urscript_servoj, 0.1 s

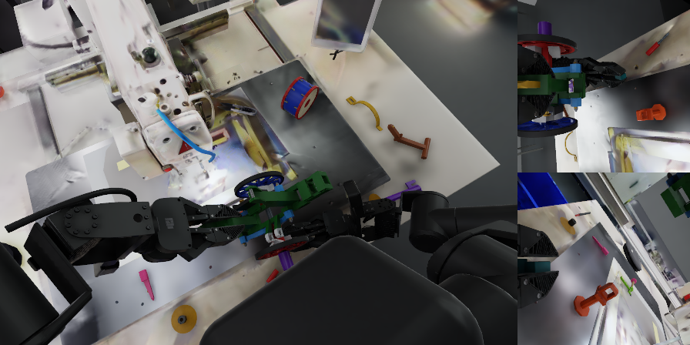R joints 37 -71 24 -121 -55 -16 29, 221 -99 45, 30 93 -23, 79 -37 -49, 18. L joints -90 60 -69 -142 -97 -53 29, 256 -1 270, -12 -71 -70, 99 -17 0, 16. Camera 137 14 757, 35 -19 -92, -47 -88 0
servoj([0.6388, -1.2407, 0.4206, -2.1143, -0.9559, -0.2779, 0.5006]) # right
rq_move(213) # right
servoj([-1.5764, 1.0443, -1.1989, -2.4795, -1.6986, -0.9227, 0.5068]) # left
rq_move(217) # left

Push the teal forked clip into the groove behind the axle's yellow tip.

servoj([0.4174, -1.2108, 0.4176, -2.1084, -1.2858, 0.0568, 0.6453]) # right
rq_move(255) # right
rq_move(255) # left
